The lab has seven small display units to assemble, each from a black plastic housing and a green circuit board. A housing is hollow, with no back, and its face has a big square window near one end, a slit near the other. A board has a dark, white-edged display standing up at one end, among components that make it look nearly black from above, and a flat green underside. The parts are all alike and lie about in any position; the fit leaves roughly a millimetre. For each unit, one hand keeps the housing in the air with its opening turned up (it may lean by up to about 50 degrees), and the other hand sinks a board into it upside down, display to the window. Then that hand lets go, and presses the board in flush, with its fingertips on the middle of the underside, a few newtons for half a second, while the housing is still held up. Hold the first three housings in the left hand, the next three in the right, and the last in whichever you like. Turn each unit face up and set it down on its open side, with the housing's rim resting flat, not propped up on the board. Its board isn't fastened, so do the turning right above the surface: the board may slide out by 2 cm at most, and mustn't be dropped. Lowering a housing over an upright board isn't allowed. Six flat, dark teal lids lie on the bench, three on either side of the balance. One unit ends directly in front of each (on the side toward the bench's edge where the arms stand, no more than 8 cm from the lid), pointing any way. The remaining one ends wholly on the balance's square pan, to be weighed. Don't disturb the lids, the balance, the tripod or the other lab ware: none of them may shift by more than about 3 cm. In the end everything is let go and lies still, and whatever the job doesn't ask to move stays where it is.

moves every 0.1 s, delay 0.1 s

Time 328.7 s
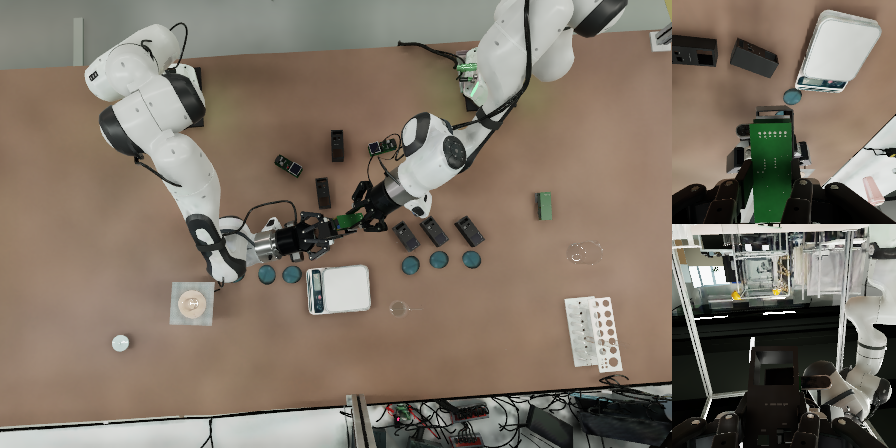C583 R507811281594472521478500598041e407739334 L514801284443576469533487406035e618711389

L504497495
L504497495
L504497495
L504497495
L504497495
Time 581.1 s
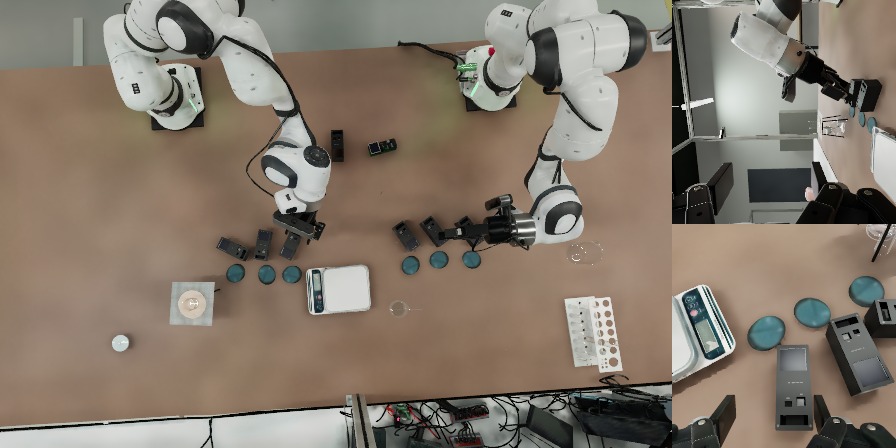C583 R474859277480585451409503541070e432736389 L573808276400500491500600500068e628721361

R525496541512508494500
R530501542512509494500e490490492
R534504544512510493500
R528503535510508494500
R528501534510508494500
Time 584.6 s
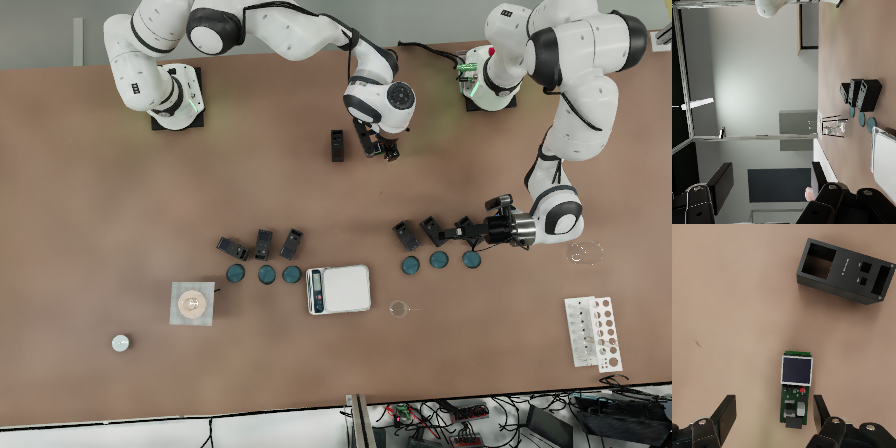C583 R541858349498600494464505593070e439745396 L573808276400500491500600500068e628721361

R512501515506504499500
R511501515506504500500
R511501516506504500500
R510501515506503500500
R509501512505502500500
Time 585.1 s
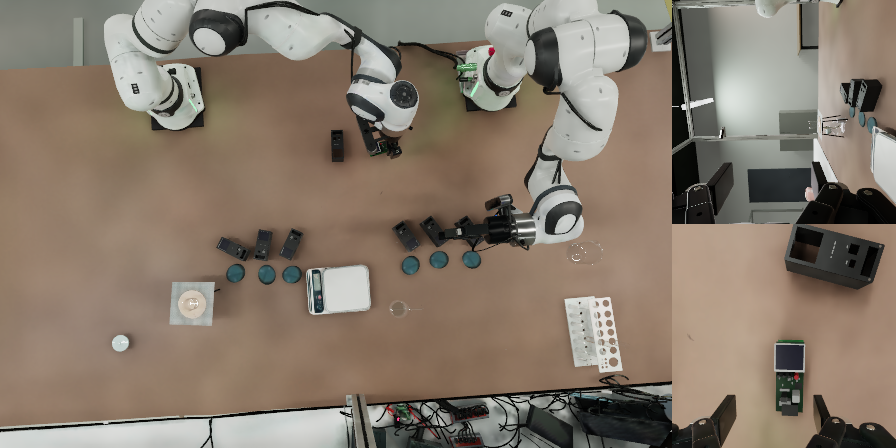C583 R544858352499600496469504595070e440747396 L573808276400500491500600500068e628721361

R507501510505501500500
R506500509505501500500
R505500509505501500500
R504500509505501500500
R504500507504500500500
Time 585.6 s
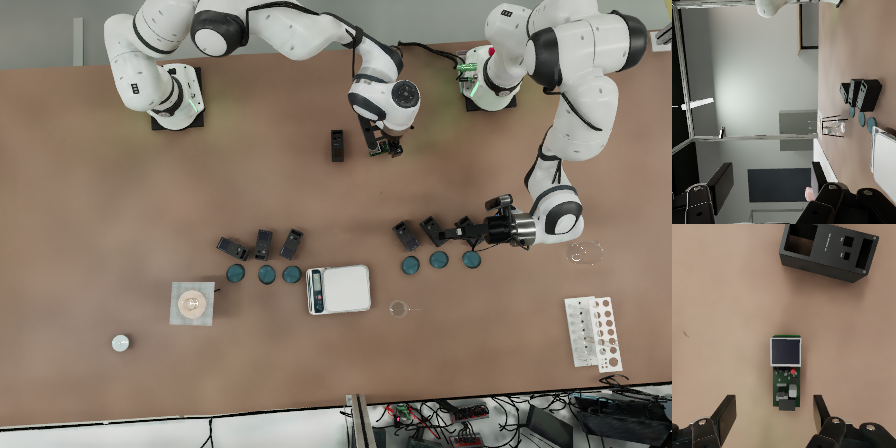C583 R545858353499600497470502595070e440747396 L573808276400500491500600500068e628721361

R503500505
R502501502
hold
hold
hold
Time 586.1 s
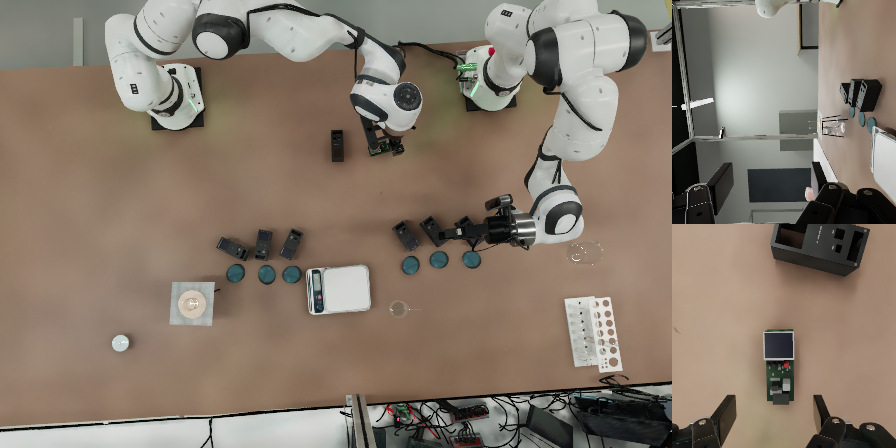C583 R546858355499600500471500596070e441748395 L573808276400500491500600500068e628721361

hold
hold
hold
R496502499
R493505499
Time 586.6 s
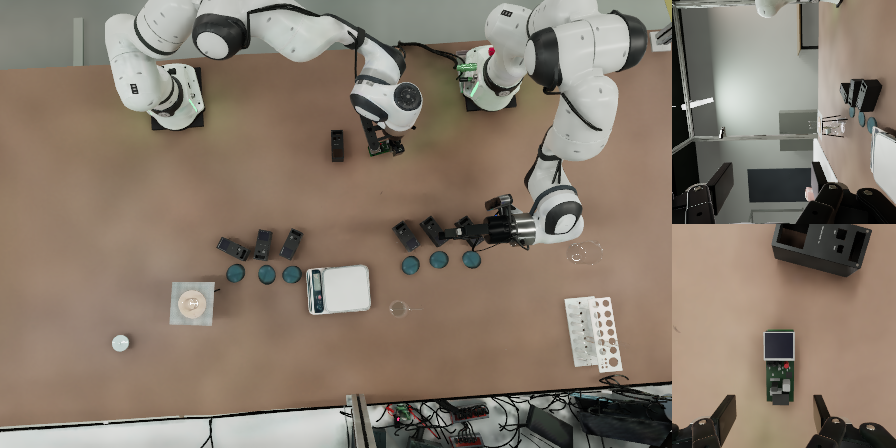C583 R546858355499600500470500595070e441748395 L573808276400500491500600500068e628721361

R487513497500502500500
R481520495
R481525495
R482527496
R487527498
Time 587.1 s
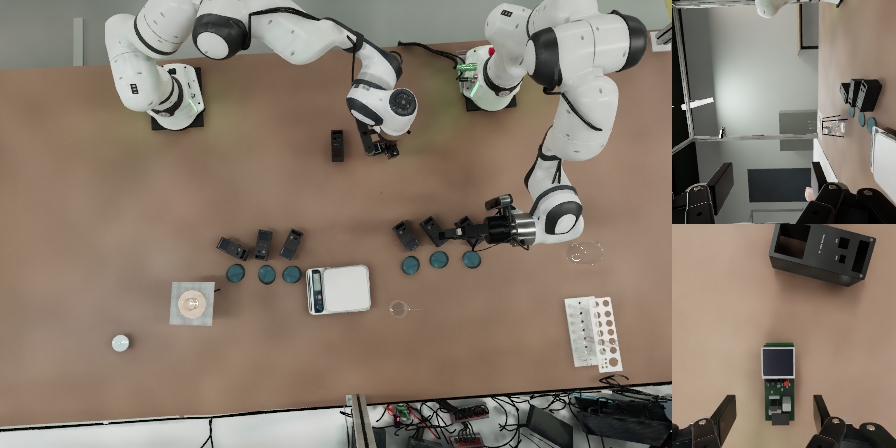C583 R542863353498600501471498596070e441748395 L573808276400500491500600500068e628721361

R491525499
R495518500
R497515499
R498513499
R498512499
